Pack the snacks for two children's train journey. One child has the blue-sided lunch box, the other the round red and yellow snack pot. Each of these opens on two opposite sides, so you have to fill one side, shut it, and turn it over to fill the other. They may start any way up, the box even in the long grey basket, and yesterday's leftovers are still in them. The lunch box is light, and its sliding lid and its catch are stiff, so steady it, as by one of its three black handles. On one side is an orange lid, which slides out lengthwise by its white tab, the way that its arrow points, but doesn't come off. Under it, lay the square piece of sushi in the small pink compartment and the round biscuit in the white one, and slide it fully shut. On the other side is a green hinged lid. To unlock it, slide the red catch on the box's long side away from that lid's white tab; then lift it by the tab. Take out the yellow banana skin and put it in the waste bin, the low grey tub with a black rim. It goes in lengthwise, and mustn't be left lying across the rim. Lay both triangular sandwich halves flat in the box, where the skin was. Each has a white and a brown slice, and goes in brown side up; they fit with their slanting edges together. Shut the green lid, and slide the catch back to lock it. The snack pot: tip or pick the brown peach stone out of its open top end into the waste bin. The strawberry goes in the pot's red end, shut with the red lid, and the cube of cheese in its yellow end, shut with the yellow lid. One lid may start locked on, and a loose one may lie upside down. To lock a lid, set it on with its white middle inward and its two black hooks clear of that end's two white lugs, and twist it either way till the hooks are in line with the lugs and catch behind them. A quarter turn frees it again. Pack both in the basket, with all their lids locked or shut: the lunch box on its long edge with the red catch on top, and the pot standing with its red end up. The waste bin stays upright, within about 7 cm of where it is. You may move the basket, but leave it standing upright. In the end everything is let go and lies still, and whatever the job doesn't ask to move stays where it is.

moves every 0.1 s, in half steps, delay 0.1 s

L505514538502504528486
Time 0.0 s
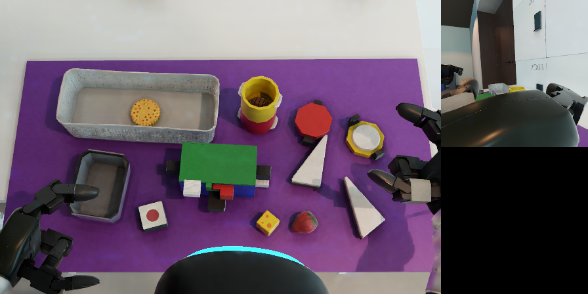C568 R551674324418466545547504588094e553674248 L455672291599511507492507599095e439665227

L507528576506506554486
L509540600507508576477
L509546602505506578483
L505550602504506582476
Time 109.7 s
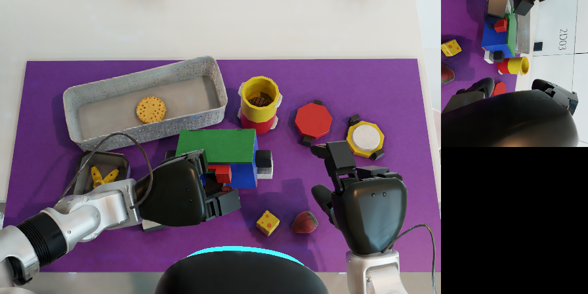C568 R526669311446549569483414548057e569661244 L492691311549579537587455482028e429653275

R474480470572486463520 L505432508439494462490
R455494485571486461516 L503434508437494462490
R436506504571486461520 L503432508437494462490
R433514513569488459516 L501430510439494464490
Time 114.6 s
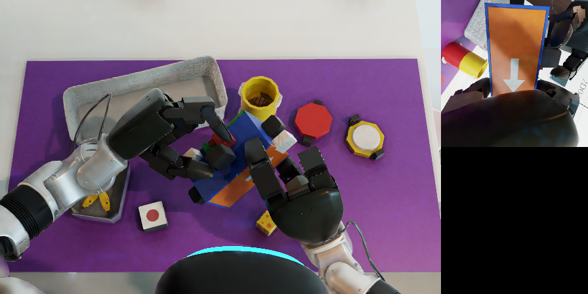C568 R509668317449515585450415485061e557671256 L493660313589532468546438564039e428648278

R498496500 L500504502500498502506
L500504502500498500505
L500504500500500500505
L500502498500500500505
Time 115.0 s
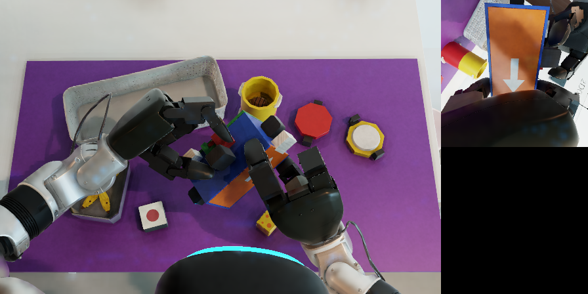C568 R509668317449515585450415484061e557671256 L493661314589532468546439564040e428648278

L486490499500500500505
L472480500500500500505
R502514504479504491490 L460470501500500500505
R502528506459508483490 L460466501500502498505
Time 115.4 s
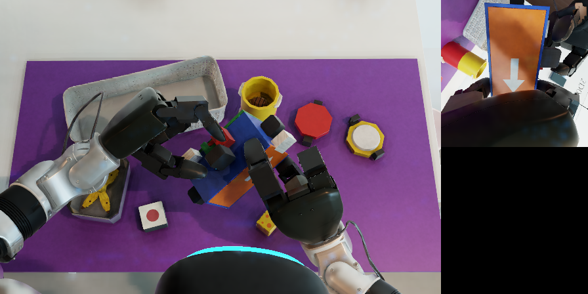C568 R509668318450517585449415487061e557670256 L489659314589534468546439564040e427647277

R502538506444510478490 L474476500500502498505
R496542502440508476490 L488484501500500496505
R500542504438510476490 L496492502500498498505
R500542504438510474490 L498494504500498498505
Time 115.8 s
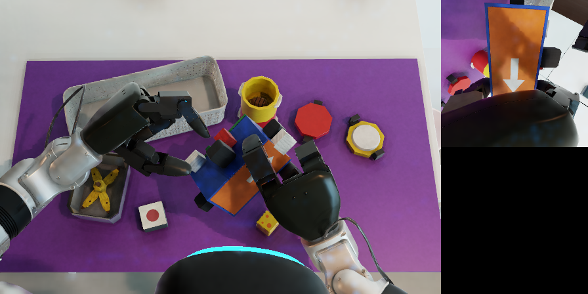C568 R509675319460552575437425519061e561668256 L486656313588533467547439564040e425644276

R500542504440510474490 L498496502500500498505
R500544504440510474490 L498496504500498498505
R502546504438510474490 L498498502502500500505
R504548504436512474490 L500498500502500500505
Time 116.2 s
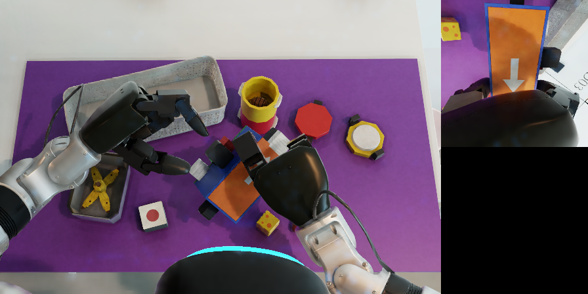C568 R510682321475581553428447546061e561665261 L486656314589533468546439564040e425644276

R502548502436510474490 L500498500500500500505
R502550502436510476490 L500498500500500500505
R506552504436512474490 L500500500500500500505
R508554503434512473490 L500500500500500500505
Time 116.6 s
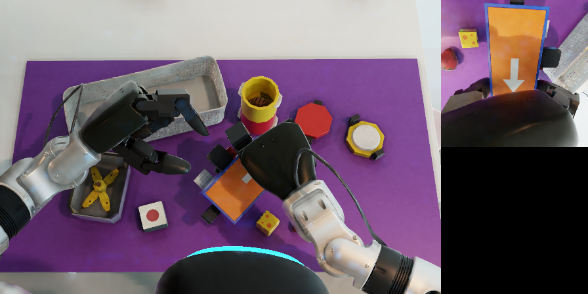C568 R509689322490597522426478563061e559663269 L486656314589533468546439564041e425644276

R508536501457508481490 L500500500500500500505
R510522497477504490490 L500500500500500500505
R508510495492502497490 L500500500500500500505
R504504498 L500500500500500500505
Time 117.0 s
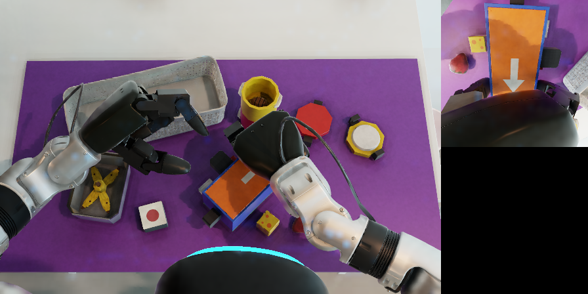C568 R510694322498600504427496568061e556662273 L486656314589533468546439564041e425644276

R504502500 L500500500500500500505
L500500500500500500505
L500500500500500500505
L500500500500500500505
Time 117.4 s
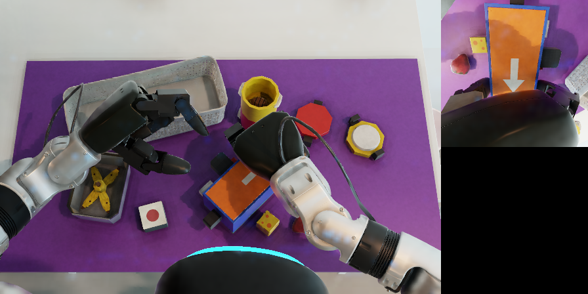C568 R510694322499600503427497568061e556662273 L486656314589533468546439564041e425644276

L500500500500500500505
L500500500500500500505
L500500500500500500505
R500510502 L500500500500500500505
R498522504 L500500500500500500505
R498524502 L500500500500500500505
R496522498
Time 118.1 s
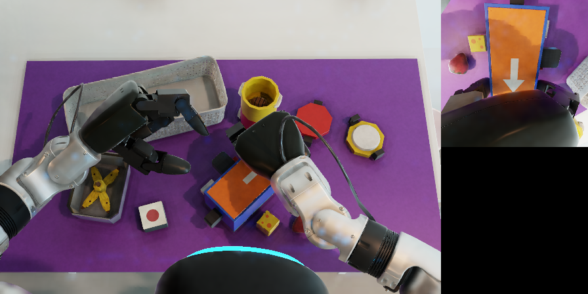C568 R510696323499600503427497569061e556662273 L486656314589533468546439564041e425644276

R496514496
R496508496
R496504496500496502526
R496504496500496502526
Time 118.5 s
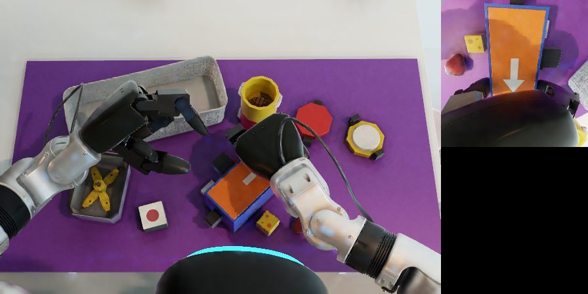C568 R510697323499600503427497568061e555662273 L486656314589533468546439564041e425644276

R496504496498498502522
R500506496498500500514
R500506496498500500510
R500504496498500500507
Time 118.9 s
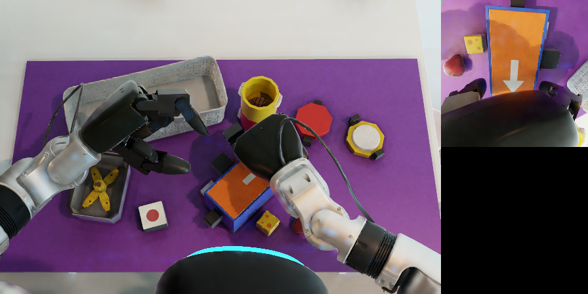C568 R510698323498600503427497568076e555663273 L486656314589533468546439564041e425644276

R500502498500500500506
R498502498500500500505
R500500498500500500505
R500500500500500500505
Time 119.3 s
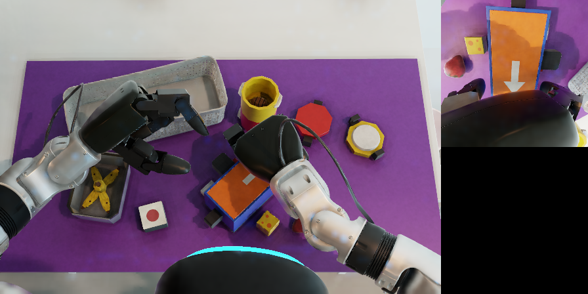C568 R510698322498600503427497568077e555662273 L486656314589533468546439564041e425644276

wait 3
R500474500 L507538510506490524500
R500448498 L513574521511482547500
R515424511499502514488 L518606525517476565500
R532416522496506530488 L518614527517474569500
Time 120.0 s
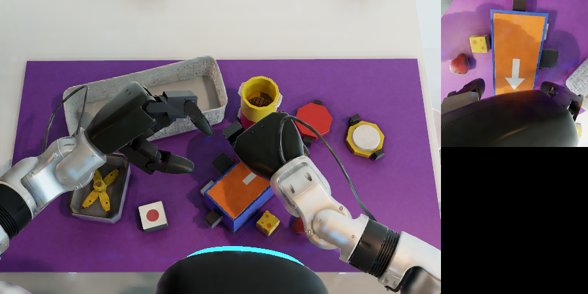C568 R510693322498600503426497568078e557661273 L488662316585547475551443565041e425644276

R553462538491508549467 L518616527517474571500
R559504548492508561471 L518614527517474571500
R543518537493506545480 L516614529519472571500
R522502523500504524491 L514614529519472573500e548552527
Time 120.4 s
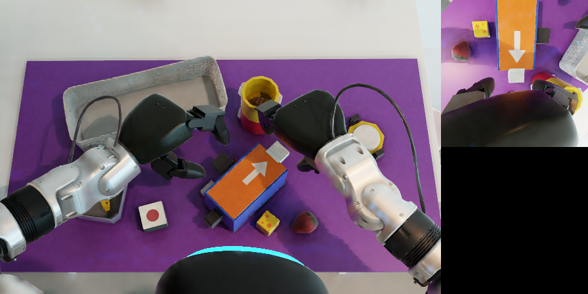C568 R519690328474597498432483572051e562658271 L492681321562578492560460569041e428646279

R503492508503500510500 L504574522515482549500e535540516
R502492504 L495534512510490525500
R504494504 L488510507505498510500
R504494506 L498506500
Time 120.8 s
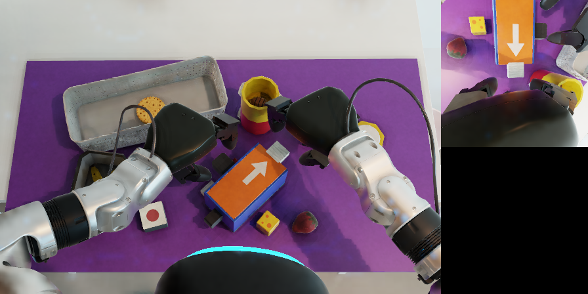C568 R520690329467595498433478571046e563658270 L493692324541591503562470573041e433652282

R502496504 L500504498
R500496502 L502502496
R500498502 L502502496
L502502498
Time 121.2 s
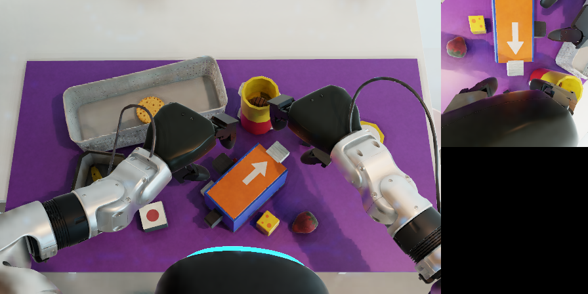C568 R521690330467594499434478572046e563658270 L493692324539592503562471572041e433652282

hold
hold
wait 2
R486522495500502500500 L508530503
R471546490 L515558509
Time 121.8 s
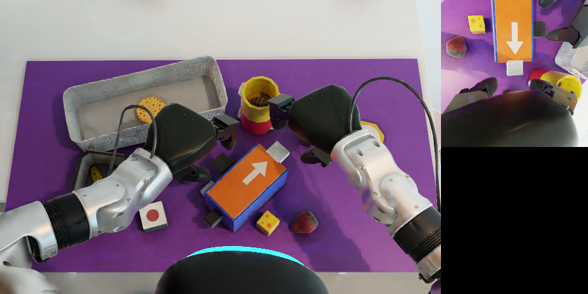C568 R520690330466594499435477572046e562658270 L493694324539592503563471572041e434653282

R473548488 L513556509
R483536489 L501536508
R494518494 L496514504
R496512494 L500506500
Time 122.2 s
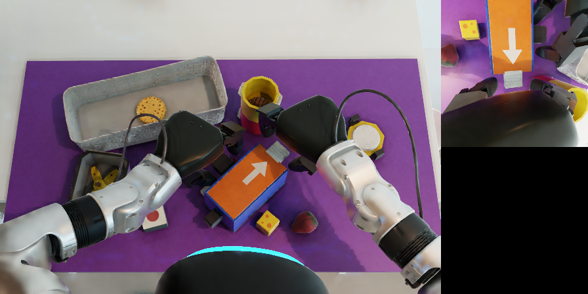C568 R516695329466594500435477573046e560661270 L495701325539592503563471572041e438656283

R498508494498500498460 L500500500500502500460
R496506494498500498460 L500500500500502500460
R496506494498500498467 L500500500500502500469
R494506494500498498479 L500498500500500500476
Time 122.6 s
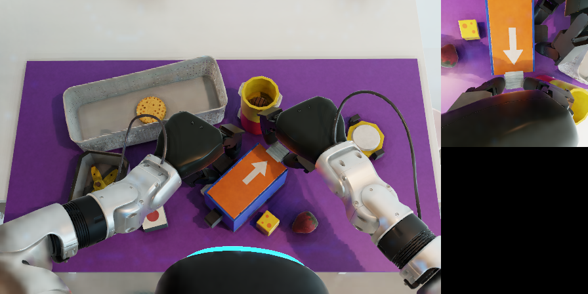C568 R517695329466594500436477573025e560661270 L495701325539592502563471572028e438656283

R494506494500498498479 L500498500500500500476
R496504494498498500479 L500498500500500500476
R496504494
R496504494
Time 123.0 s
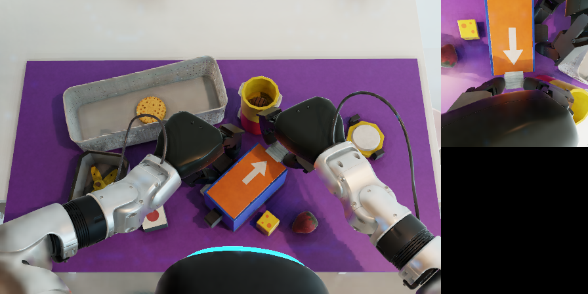C568 R517695329467594500436477573025e560661270 L495701325539592503563472572028e438656283

R513504511
R530504526
R545502539
R553502544
R555504546
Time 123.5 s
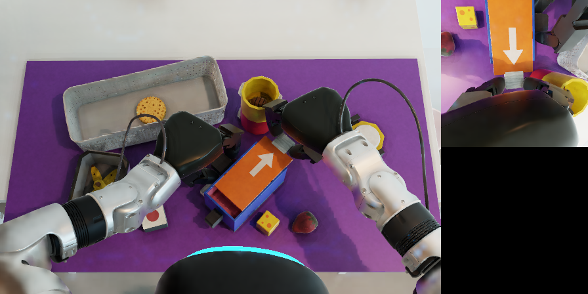C568 R521695334467594499434477571025e559658273 L495701325538592502563472572028e438656283

R559504546498506500490
R559504544498506502490
R557504544498506502490
R551504537498506502490
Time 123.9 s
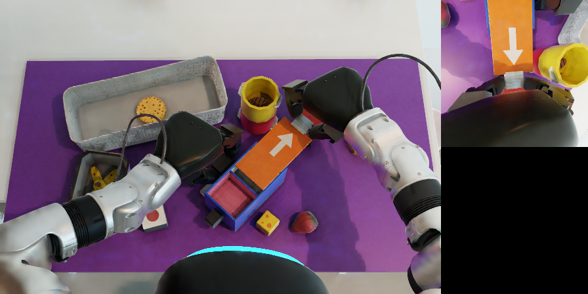C568 R528696342467594499434477571025e556654279 L495701325538592502563472572028e438656283

R544504529498506500490
R538502521
R533502516500508498490
R527502508500508498490
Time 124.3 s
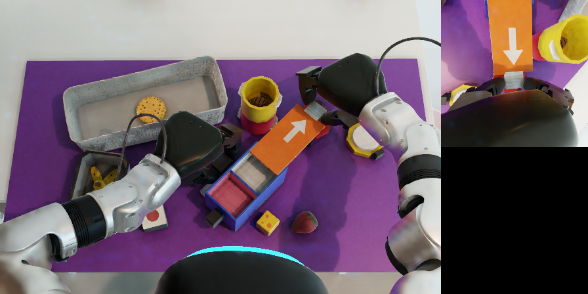C568 R532696346466594498434477572025e551651285 L495701325539592502563472572028e438656283

R522500504500508498490e485490511
R518500505500506496490e489492509
R516500503500506498490e490492507
R518500503500506498490
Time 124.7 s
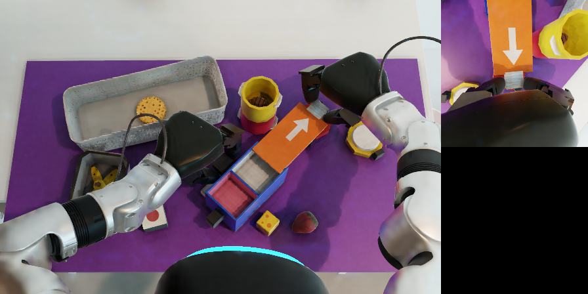C568 R533696346465594499434477572025e549650287 L495701325539592502563472572028e438656283

R518498505500506498490e492496505
R516498505e492496505
R512498503
R506498504 L498500504
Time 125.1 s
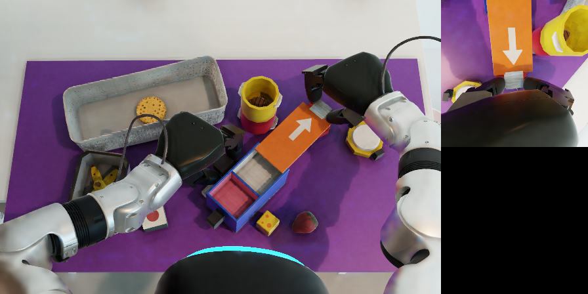C568 R534696346466594499435477573025e548649287 L495701324539592502564472572028e438656283

R504498502 L498502504
R504498502 L498500502
L496500502
hold
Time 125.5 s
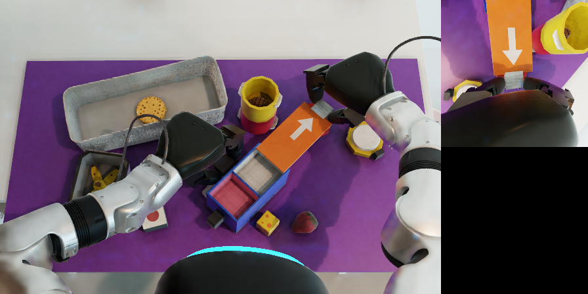C568 R535696346466594499436477573025e548649287 L495701324539592502564471572028e438656283

hold
L494500498
L490500495
L487500491
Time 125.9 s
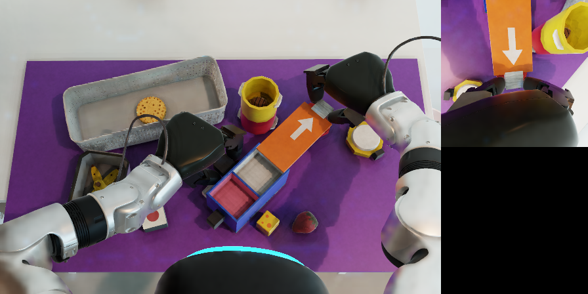C568 R535696346466594499436478573025e548649287 L495701324539592502564471572028e438656283

L485500491
L490500495
L492500497
L494502498
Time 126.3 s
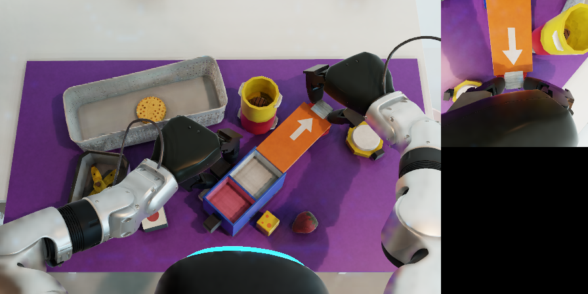C568 R534696346466594499435477573025e548649287 L494701323539592502563471572028e436656282

L494502498
L494502500
L494502500
L494502500
L496502500
L496502500
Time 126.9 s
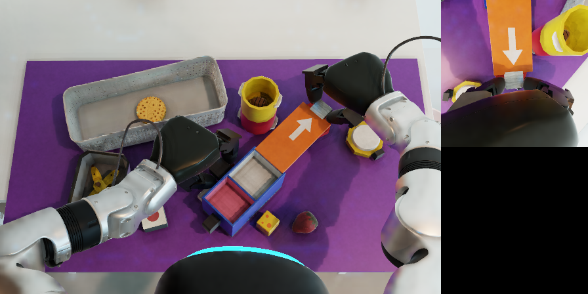C568 R534696346465594499435477573025e548649287 L494701323539592502563471572028e436656282

R504500502
R504500502
R504500502
R504500502
R504500502 L498502500500500500518
R504500502 L498502498500500500518
L500502498500500500515
